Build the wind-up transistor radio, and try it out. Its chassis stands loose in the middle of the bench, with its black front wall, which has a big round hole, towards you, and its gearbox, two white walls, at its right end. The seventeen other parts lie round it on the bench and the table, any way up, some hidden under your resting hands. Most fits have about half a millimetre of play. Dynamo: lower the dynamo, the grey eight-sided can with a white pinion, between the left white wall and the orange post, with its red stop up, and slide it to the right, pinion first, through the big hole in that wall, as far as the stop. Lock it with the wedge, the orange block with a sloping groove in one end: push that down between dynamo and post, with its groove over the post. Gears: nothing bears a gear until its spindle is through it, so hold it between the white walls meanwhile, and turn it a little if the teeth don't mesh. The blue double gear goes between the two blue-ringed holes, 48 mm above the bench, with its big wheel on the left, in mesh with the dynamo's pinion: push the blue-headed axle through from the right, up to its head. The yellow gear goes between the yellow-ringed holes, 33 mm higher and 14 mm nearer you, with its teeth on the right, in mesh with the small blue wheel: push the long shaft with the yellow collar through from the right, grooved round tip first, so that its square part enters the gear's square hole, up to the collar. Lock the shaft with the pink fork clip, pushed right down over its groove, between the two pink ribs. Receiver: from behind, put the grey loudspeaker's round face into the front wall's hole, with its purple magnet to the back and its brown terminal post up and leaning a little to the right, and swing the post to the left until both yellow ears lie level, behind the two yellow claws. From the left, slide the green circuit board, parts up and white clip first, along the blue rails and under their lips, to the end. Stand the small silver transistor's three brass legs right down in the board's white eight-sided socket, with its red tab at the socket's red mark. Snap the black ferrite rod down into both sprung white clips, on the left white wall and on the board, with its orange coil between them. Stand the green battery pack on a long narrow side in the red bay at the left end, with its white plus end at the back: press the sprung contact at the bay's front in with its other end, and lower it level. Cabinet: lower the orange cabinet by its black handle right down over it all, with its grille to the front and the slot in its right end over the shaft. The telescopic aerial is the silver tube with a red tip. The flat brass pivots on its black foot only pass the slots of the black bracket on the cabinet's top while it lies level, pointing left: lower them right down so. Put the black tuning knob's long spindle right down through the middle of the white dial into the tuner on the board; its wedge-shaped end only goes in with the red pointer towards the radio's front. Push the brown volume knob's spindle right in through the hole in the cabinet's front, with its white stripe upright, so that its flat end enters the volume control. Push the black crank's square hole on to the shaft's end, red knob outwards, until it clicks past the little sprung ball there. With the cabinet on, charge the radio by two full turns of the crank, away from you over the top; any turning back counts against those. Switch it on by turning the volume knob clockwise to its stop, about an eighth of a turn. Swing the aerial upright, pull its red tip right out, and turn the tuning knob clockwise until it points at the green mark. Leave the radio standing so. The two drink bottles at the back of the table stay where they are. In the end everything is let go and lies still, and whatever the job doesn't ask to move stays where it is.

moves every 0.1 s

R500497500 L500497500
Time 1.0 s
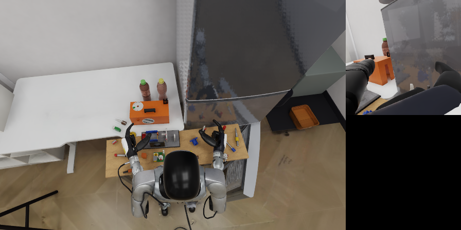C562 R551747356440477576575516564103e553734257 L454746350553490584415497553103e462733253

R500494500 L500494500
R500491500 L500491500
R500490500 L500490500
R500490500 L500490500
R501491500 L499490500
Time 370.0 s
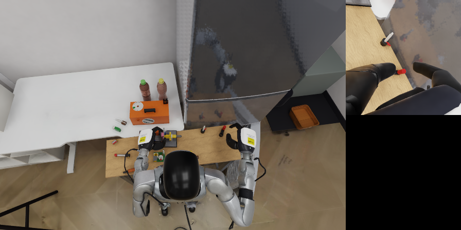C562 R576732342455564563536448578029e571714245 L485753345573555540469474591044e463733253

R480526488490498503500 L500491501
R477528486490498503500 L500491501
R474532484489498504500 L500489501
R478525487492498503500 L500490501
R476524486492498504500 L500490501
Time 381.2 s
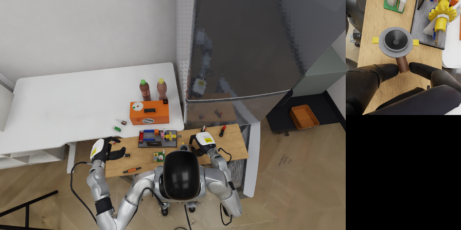C562 R528758332444583508480477595017e567726254 L434727323565558549439503579034e444702237

R485490509504483492490e510509529 L536517500486503484500
R491495506503488494490e505506520 L526513499490502489500
R493496506503489494490 L526512500490502490500
R493496506503488493490 L528512501490502489500e488492510
R493494506503489494490 L528511502491502490500e488492511
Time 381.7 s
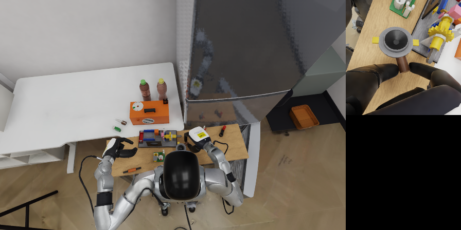C562 R522753336452588502455474586017e571729265 L450733324580549534448530580034e439699241

R492494504502489495490 L529510502491501490500
R492494504503488495490 L531511503491501490500
R492493506503488494490 L533512503490502490500
R493494504503488494490 L534512503490502489500
R493494504503489494490 L535512503490502489500
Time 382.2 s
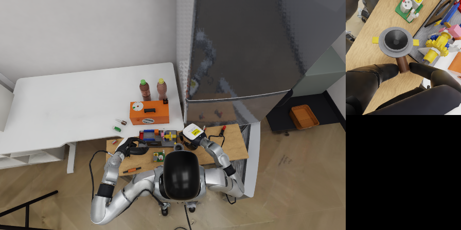C562 R517751337460592497438475574017e574728275 L465736326589538525458548577034e433698249

R493494503503489495490 L536512502490503489500
R493493503503489495490 L538512501490503489500e487499529
R493493503503489495490 L538512501489503489500e488498531
R493493503503489494490 L539511502489502489500
R497495503502493496490 L524508503493500492500
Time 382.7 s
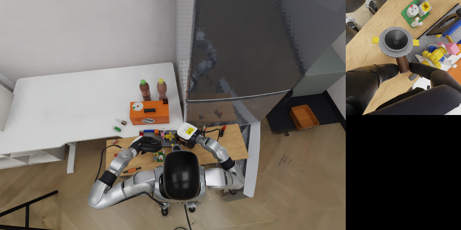C562 R512748336469595495423477559017e575727284 L482739328596525515472563573034e427699261

R496494502503491495490 L523511500491500493500
R494492501504488494490 L524510502492501492500
R495492503503490495490 L520508502494502494500
R496494501503490495490 L518510499493501494500
R497494501503489495490 L517508500493501495500e501509518
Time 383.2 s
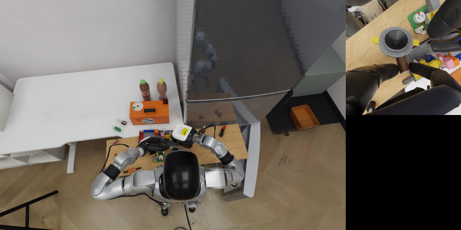C562 R509746334477597495412482543017e575725291 L492741329598515512481572567034e427703269

R497493502503490495490 L517505502494502495500e501509518
R497493501503488495490 L508508497494501498500
R497493501504486494490 L501509494496500501500
R498496499503489496490 L499506496
R500499498500495498490 L499502500
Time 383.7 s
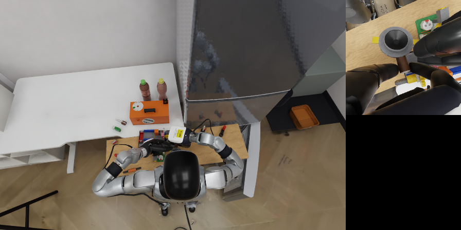C562 R506745331487599496403488523017e574722299 L495744328599513511483577562034e427705272

R501500499
R501499501499501500490
R501499501499500501490 L500499502
R501499502 L500499502
R501498503
